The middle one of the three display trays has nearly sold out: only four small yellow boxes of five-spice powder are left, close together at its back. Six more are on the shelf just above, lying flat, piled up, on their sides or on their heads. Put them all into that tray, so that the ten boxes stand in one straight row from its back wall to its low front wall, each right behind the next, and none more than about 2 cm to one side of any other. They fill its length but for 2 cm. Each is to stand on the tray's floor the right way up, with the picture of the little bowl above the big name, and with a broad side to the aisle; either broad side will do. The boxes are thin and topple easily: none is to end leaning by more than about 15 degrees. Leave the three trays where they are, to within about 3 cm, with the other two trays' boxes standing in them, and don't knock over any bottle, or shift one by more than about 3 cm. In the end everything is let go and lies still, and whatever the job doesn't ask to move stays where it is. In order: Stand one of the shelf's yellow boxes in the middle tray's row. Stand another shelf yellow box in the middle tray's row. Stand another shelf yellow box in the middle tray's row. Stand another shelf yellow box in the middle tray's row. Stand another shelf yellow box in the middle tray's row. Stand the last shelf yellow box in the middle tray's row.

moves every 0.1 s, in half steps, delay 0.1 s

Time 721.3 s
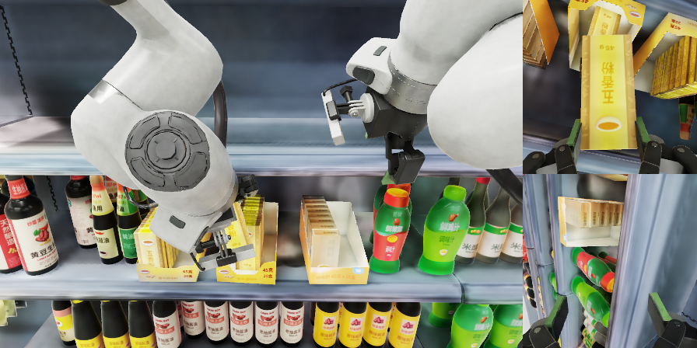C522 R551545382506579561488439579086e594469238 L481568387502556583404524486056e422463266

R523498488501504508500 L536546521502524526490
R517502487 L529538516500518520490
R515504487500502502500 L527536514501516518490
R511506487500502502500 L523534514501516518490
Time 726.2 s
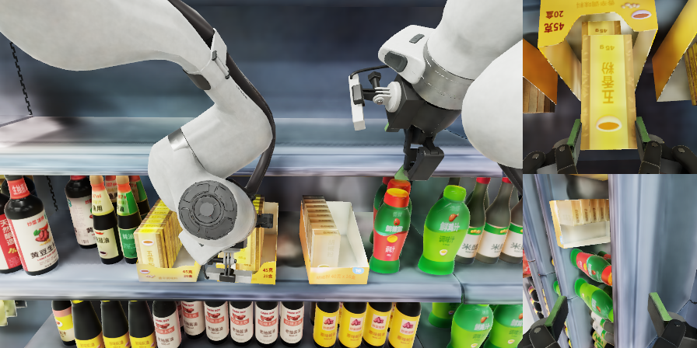C522 R556543381501577564501436577086e598471233 L489590406506554584400499508056e433470299

L517544519
L517540517500502494490
L517536515500502494490
L517536515500502494490
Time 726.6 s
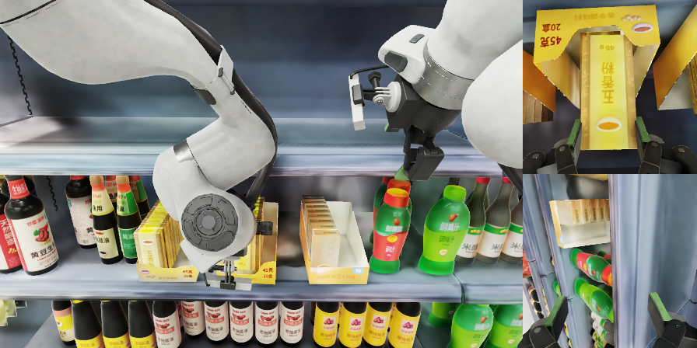C522 R556543381501577564501436577086e598471233 L488595407505554584400499507056e434472302

L519536516500502494490
L519536514500502494490
L519536514500502494490
L519532514500504494490
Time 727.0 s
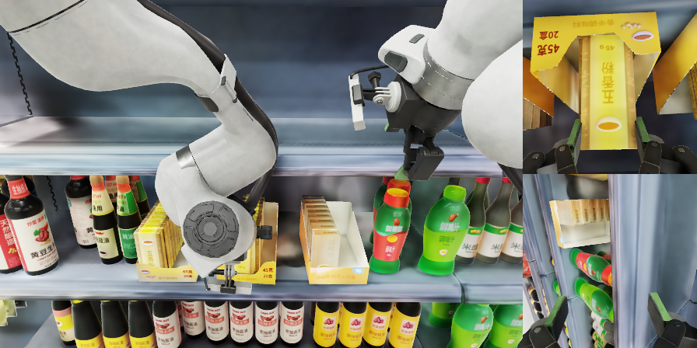C522 R556543381501577564501436577086e598471233 L488598407505554584400499507056e435473304

L519526512500504494490
L519520512502504494490
L519518512502502494490
L519516512500502494490
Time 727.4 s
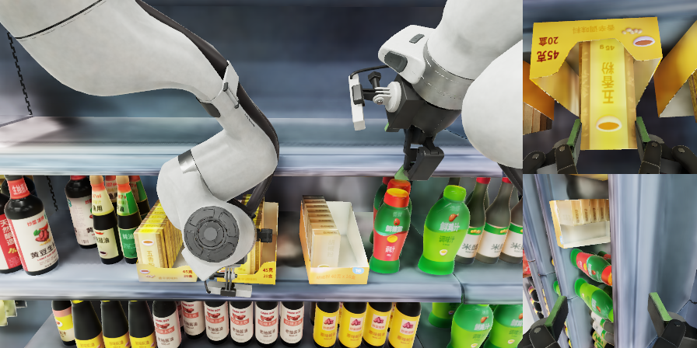C522 R556543381501577564501436577086e598471233 L488599407505554584400499507056e436473306

L519516510500502494490
L515516509500502494490
L510514507
L502508504
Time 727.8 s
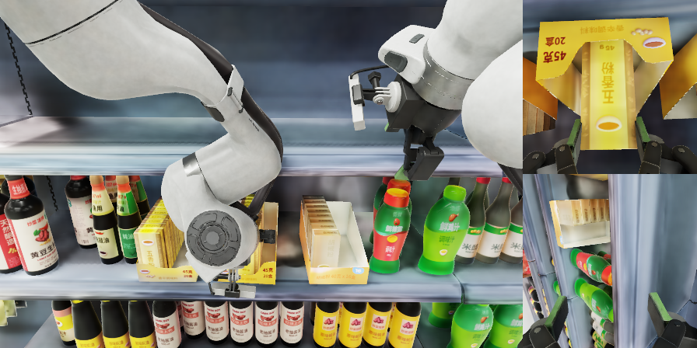C522 R556543381501577564501436577086e598471233 L491601408507553584400501508056e436474307

L498502504
L496502500
L496502498
L496502498
